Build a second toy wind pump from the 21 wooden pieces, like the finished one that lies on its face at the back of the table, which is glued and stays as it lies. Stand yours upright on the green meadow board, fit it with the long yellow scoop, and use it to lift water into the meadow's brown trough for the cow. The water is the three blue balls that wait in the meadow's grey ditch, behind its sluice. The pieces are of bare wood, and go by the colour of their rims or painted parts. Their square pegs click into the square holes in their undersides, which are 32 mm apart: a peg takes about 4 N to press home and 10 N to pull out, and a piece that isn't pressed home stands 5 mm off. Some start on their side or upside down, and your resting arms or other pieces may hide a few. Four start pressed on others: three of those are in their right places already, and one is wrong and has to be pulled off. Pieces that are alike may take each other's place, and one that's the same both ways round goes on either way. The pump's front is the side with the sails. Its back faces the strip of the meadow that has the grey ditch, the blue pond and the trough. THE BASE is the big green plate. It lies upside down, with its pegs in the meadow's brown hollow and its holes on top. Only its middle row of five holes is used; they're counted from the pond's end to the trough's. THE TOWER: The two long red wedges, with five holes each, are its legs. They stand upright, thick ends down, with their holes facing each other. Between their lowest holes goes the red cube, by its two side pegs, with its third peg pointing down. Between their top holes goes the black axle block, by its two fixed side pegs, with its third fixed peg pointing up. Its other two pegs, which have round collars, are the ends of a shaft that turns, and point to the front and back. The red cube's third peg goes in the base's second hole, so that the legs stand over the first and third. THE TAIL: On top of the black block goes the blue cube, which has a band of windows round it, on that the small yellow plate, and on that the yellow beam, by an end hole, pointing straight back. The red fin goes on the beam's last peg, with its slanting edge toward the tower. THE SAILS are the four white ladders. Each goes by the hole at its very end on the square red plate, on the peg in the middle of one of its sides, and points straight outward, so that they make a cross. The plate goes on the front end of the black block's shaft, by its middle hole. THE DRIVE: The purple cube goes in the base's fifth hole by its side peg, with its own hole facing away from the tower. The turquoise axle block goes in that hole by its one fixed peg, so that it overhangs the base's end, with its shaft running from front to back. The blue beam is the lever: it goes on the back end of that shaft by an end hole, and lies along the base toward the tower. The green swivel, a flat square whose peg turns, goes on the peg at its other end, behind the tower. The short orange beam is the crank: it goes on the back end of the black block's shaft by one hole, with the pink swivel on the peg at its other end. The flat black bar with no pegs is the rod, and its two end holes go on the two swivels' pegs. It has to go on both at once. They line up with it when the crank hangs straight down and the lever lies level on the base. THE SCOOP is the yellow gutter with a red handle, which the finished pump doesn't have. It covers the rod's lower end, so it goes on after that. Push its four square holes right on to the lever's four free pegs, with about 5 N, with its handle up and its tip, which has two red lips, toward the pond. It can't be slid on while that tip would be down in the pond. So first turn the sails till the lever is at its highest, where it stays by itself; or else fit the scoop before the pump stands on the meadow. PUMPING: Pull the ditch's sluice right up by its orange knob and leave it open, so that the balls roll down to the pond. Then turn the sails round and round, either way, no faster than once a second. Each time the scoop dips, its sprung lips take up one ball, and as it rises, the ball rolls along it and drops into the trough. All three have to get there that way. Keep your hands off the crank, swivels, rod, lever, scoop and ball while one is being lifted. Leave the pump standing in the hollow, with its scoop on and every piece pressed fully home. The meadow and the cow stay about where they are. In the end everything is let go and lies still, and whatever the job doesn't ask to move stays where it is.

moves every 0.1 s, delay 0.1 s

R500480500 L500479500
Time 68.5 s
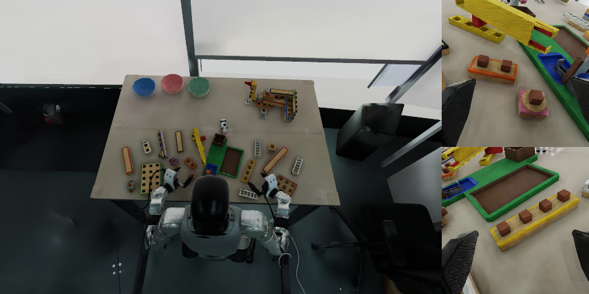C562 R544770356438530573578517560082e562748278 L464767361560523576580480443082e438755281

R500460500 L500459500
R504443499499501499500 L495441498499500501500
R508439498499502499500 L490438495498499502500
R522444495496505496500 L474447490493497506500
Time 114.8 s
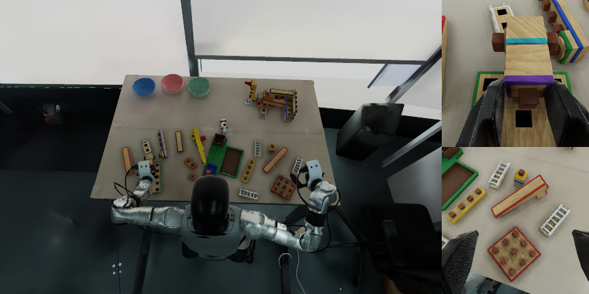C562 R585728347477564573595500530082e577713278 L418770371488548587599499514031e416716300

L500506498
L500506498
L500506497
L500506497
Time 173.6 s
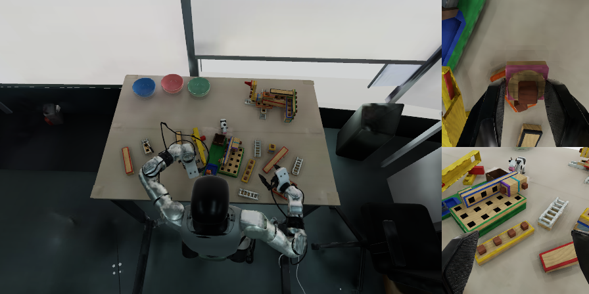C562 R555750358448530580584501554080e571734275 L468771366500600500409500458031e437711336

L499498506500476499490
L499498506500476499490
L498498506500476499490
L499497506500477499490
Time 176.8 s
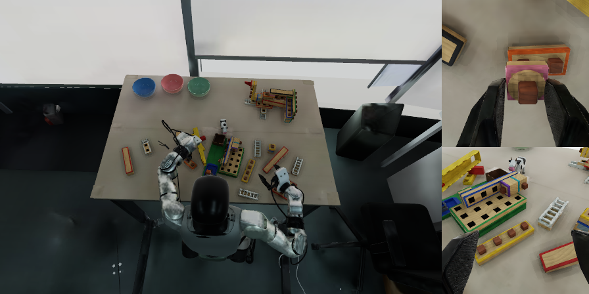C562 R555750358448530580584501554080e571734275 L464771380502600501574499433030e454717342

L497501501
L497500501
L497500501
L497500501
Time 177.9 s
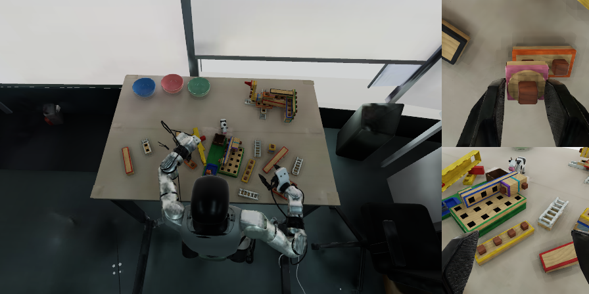C562 R555750358448530580584501554080e571734275 L463772380501600501575501434030e454718342

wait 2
L502502498499500501490
L504503497498500501490
L502503497
L500503498
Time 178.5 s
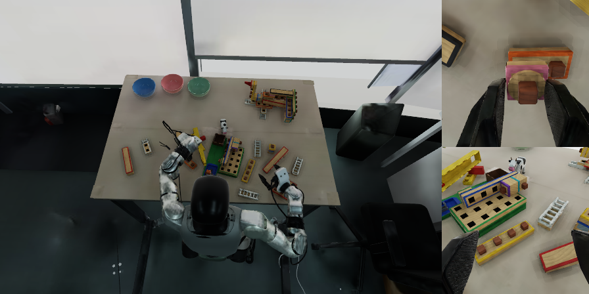C562 R555750358448530580584501554080e571734275 L464772380500600500575500433031e455718342

L499504499
L500505499
L501504500
L500502500
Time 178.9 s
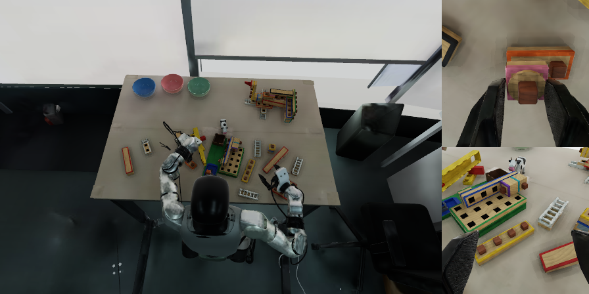C562 R555750358448530580584501554080e571734275 L464774379499600500575500434031e455719342

hold
L500501500
L500502500
L500503500
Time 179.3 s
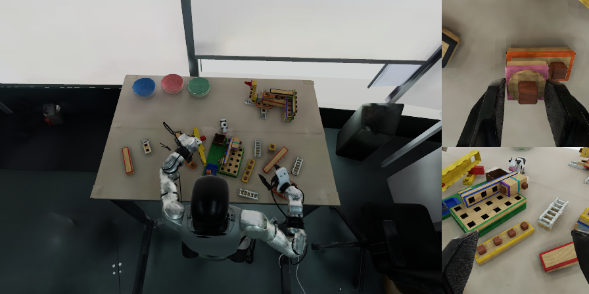C562 R555750358448530580584501554080e571734275 L464774379499600500575500434031e455719342

L500502500
L501502500
L501502500
L501503500
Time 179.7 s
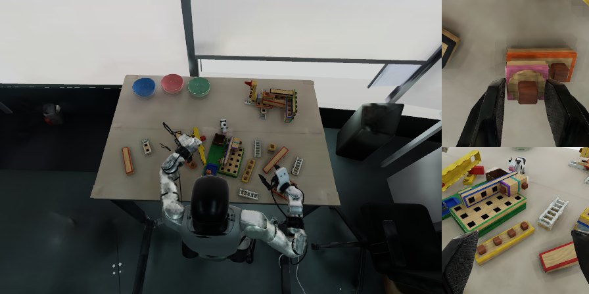C562 R555750358448530580584501554080e571734275 L464775379499600500575500434031e455719342

L500503500
L501504499
L500504499
L501505499499500499490
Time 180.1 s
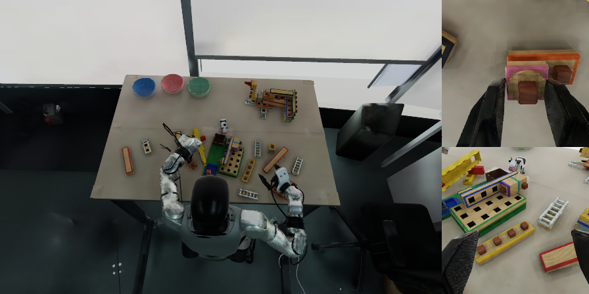C562 R555750358448530580584501554080e571734275 L463776379499600500575500434031e455720342

L501505499e503499501
L501507498
L501509497
L501510496498500500490
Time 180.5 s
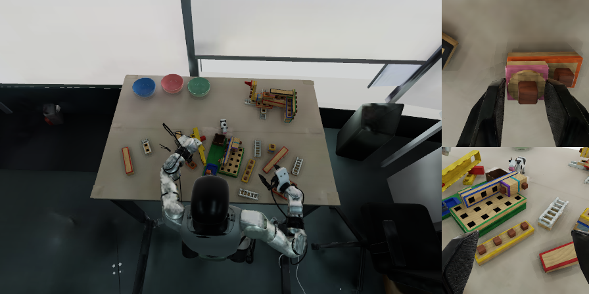C562 R555750358448530580584501554080e571734275 L463777380499600500575501434031e456720342

L501509495497500500490
L501510494497500499490
L500500500500500500490
hold
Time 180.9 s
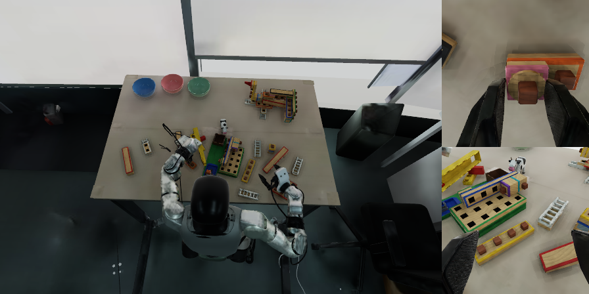C562 R555750358448530580584501554080e571734275 L463777380499600500576500435031e456720342

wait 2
L500501499499500500514
L500501499500500500513
L500501499500500500511
hold
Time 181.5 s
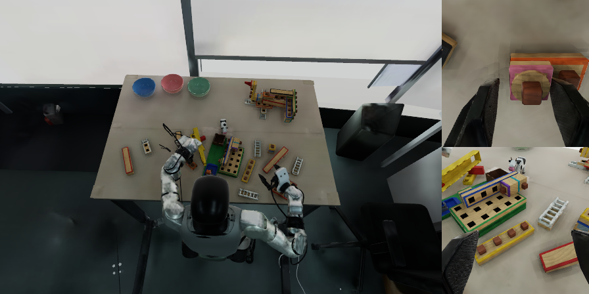C562 R555750358448530580584501554080e571734275 L463778380499600500576501435042e456720342

hold
hold
hold
R502502505497507500473 L500489500
R505503509495515500473 L500478500
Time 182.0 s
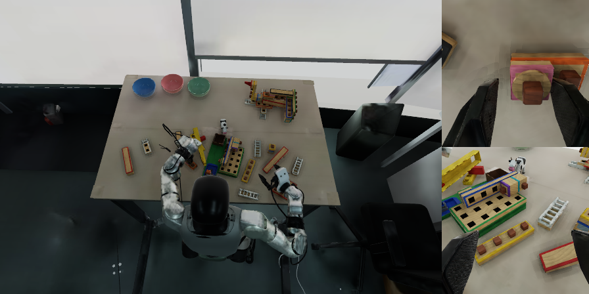C562 R556750358450531581585501552070e571734275 L463777379500600500576500435042e455719342

R506504512493519501483 L503469496500500494500
R506503512493520501500 L506467490499501489500
R506505512492520501500 L509474486500501483500
R506506511492521501500 L515481485501502480500
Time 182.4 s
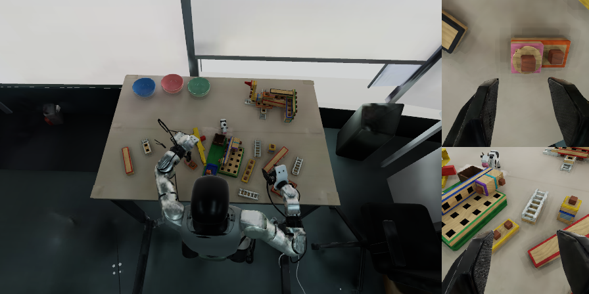C562 R558751363471538588595504530054e572735278 L463766377510600499576492436042e448715341

R506507510492521502500 L514486486503502478500
R505509509491520502500 L513486489505501479500
R506510509491520502500 L509485493510499480500
R505510508490520501500 L507484496513497481500
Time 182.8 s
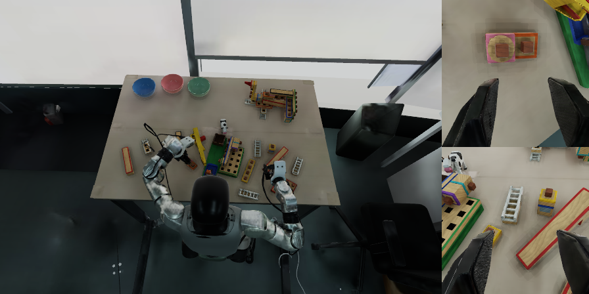C562 R562752367494544590600507504054e571738284 L464764372533595502574476437042e437716335

R505511508490520501500 L501479499516496484500e471505473
R505511508490520501500 L498473502519495487500e473500471
R506512508490520502500 L496470501521495490500
R506512508490520501500 L496470499521496492500
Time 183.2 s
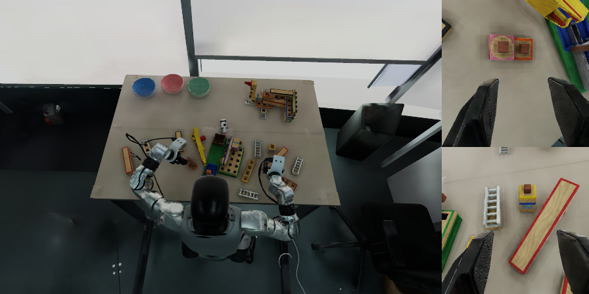C562 R564754371515552584597508478054e569742293 L461759371544587522576477439042e426718325

R506513508490519501500 L494472499523496497500
R505512508491519501500 L493478498523497500500
R506512509491520501500 L496487496523499503500e485491461
R506511509491520501500 L496492496524499505500e488485459
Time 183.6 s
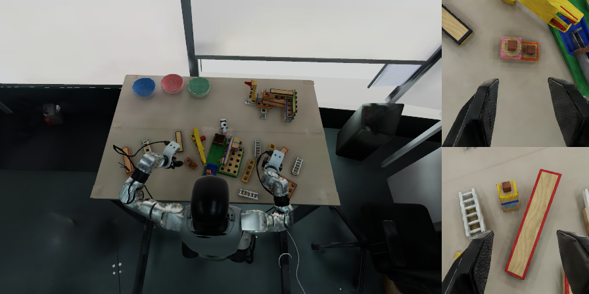C562 R567757375534560573588506454054e565745304 L455755368542580543579491439042e420718313

R507512510491520500500 L503492499517501503500
R507512510492520500500 L508489504511502499500
R506514509494515499500 L506487507507501498500
R505514507496509499500 L501496502
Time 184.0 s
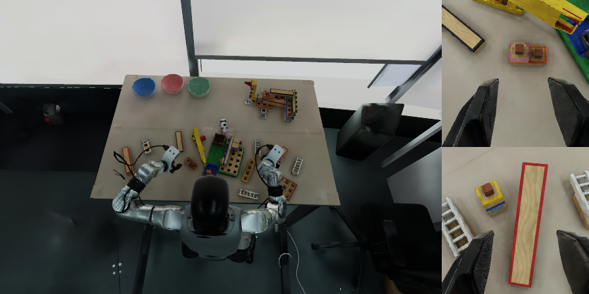C562 R570761378548567557575502434054e561746312 L456754368541574553578501438042e417716306

R504511506498505499500 L500497501
R501507506 L499497502
R499505507500501499500 L499498501
R498505507500501499500
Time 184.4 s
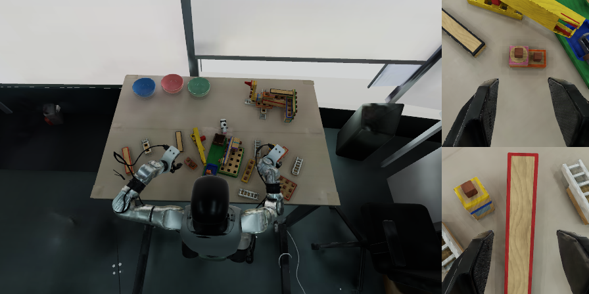C562 R572766379552568551571499429054e559746313 L456753368542573554578501438042e417716306

R498505507
R498504506501501499500
R498501506
R496498505
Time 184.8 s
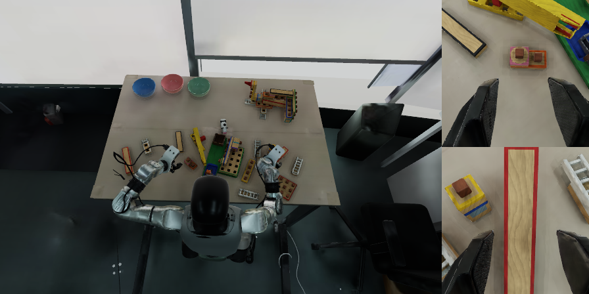C562 R573769379554569549569499427054e558746314 L456753368541573554579501438042e417715306

R496496505
R495496505
R495496505
R495496505
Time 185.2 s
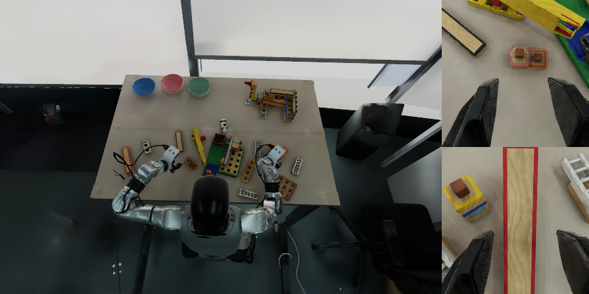C562 R573768380554568549569499427054e558746314 L456753368541573554579501438042e417715306

R497497503
R498499502
hold
hold
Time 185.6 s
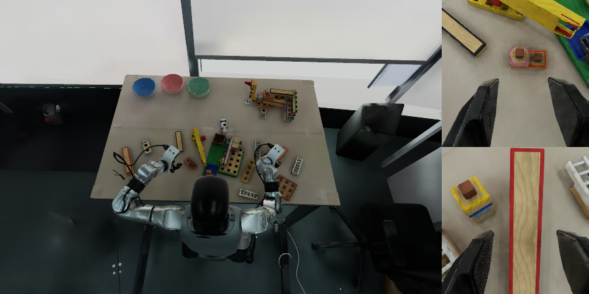C562 R572768380553568550569499428054e558746315 L456753368541573554579501438042e417715306

hold
hold
R504509502
R508519504501502500500
R510523505
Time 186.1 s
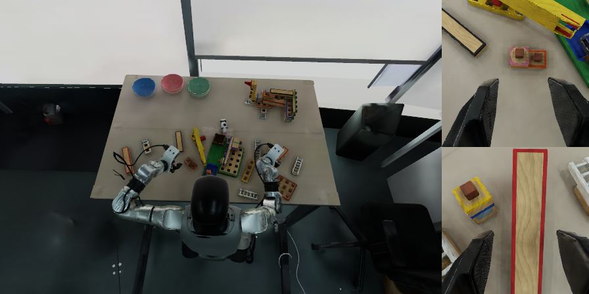C562 R573770382553567551569500428054e558746315 L456753368541573554579501438042e417715306

R510522504
R508517503
R505513503
R503507502
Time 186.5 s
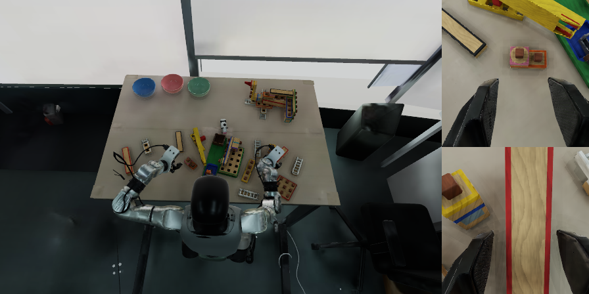C562 R576777383554567550568500427054e557747315 L456753368541573554579501438042e417715306

R502503501
R501500500500500500460
R500500500500500500460
R500500500500500500460
